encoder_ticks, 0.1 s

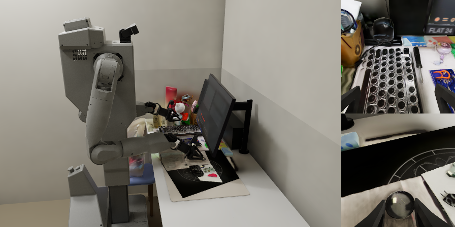R joints 15 -12 20 104 -26 -16 -41, 512 -183 31, 85 -25 -46, -31 -95 -5, 35. L joints -32 4 2 -125 5 26 0, 440 235 131, 92 -3 -38, -2 -100 2, 89. Camera 113 -1745 893, 13 93 -34, 99 -14 0
2216,1908,2271,3237,1747,1868,1576,35,1687,2090,2068,625,2108,2344,2053,89

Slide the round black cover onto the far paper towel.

2230,1942,2285,3249,1778,1874,1561,29,1687,2090,2068,625,2108,2344,2053,90
